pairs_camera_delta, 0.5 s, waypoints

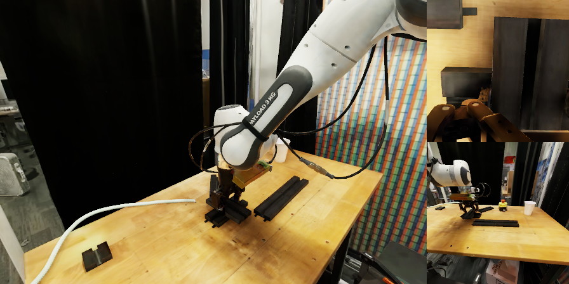R 54 222 700, 3 93 35, -72 27 -64, 64. Camera 477, -4 -94 -35

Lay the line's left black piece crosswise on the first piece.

position x=-1 y=-1 z=-1 rotation rx=-0.2 ry=+0.1 rz=-0.4 grip=+19
